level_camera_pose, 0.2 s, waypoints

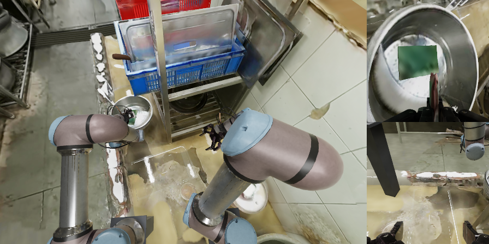R 149 904 316, -66 71 -24, -34 0 94, 87. L -381 1120 599, 10 81 58, 13 -59 80, 8. Camera 1427, 3 89 45, 100 -3 0
R537726329434571476466500594087 L405780400510581558513441580008

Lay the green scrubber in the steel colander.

R537726329433571476466501594087 L391779419507581558508442581000
